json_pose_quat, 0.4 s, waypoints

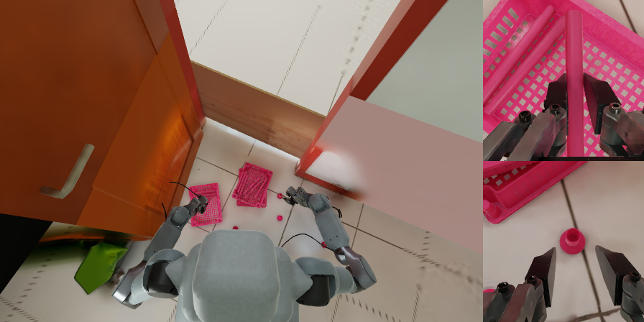R 400 -257 76, 29 41 -87, 82 -57 1, 37. L 338 219 67, 41 -29 -86, -66 -75 -6, 15. Camera 72 -5 1491, 36 2 -93, 5 -100 0
{"right": {"position": [0.400, -0.257, 0.076], "rotation": [0.117, -0.855, -0.449, -0.231], "gripper": 0.037}, "left": {"position": [0.338, 0.219, 0.067], "rotation": [0.064, 0.900, -0.349, 0.253], "gripper": 0.015}}

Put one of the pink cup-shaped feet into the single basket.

{"right": {"position": [0.409, -0.242, 0.042], "rotation": [0.118, -0.855, -0.449, -0.231]}, "left": {"position": [0.365, 0.173, 0.090], "rotation": [0.136, 0.912, -0.285, 0.261], "gripper": 0.000}}
